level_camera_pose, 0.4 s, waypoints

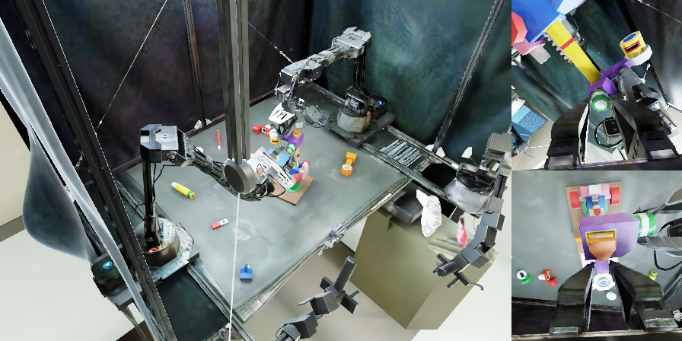R 90 789 956, -1 100 -2, -57 -2 -82, 17. L 106 793 886, 50 1 86, -72 -54 43, 23. Camera 1017, 0 71 71, 100 0 0
R522697489499600498443498418017 L526698471550501586428446543023

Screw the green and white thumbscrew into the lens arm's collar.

R523697489499600498443498418000 L526698472550500586440429535000
